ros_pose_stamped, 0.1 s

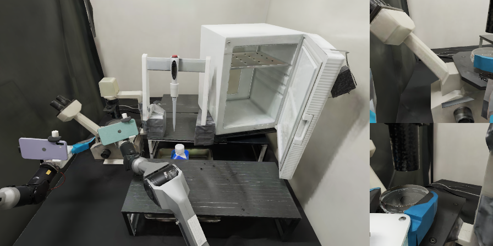R 626 122 48, 92 39 -3, 39 -92 2, 92. L 524 274 68, 100 -5 -4, -5 -100 -7, 116. Camera -171 -187 599, 83 -3 -56, -4 -100 0
right_pose: {position: {x: 0.6257, y: 0.1222, z: 0.0485}, orientation: {x: -0.700, y: -0.152, z: -0.685, w: 0.133}}
right_gripper: {position: 0.0924}
left_pose: {position: {x: 0.5237, y: 0.2740, z: 0.0676}, orientation: {x: -0.720, y: 0.042, z: -0.693, w: 0.007}}
left_gripper: {position: 0.1164}

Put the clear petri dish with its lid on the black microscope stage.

right_pose: {position: {x: 0.6322, y: 0.1187, z: 0.0432}, orientation: {x: -0.698, y: -0.147, z: -0.690, w: 0.125}}
right_gripper: {position: 0.0877}
left_pose: {position: {x: 0.5237, y: 0.2741, z: 0.0676}, orientation: {x: -0.719, y: 0.042, z: -0.693, w: 0.007}}
